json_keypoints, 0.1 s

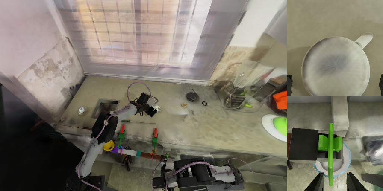R 102 -116 -137, 65 -15 -75, -20 -98 3, 23. L 474 -26 51, 40 -56 -73, -81 -59 1, 89. Camera -79 64 875, 64 -3 -77, -4 -100 0
{"right": {"points": [24.4, -97.8, -47.0, 106.4, -95.0, -137.2, 97.8, -136.9, -136.1]}, "left": {"points": [426.6, 40.7, 138.4, 429.9, -58.1, 51.1, 518.4, 5.8, 50.5]}}

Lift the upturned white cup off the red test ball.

{"right": {"points": [-24.5, -86.2, 3.0, 56.3, -72.8, -87.3, 52.2, -115.9, -87.1]}, "left": {"points": [433.2, 30.9, 135.4, 439.1, -69.3, 49.8, 527.2, -4.2, 49.7]}}
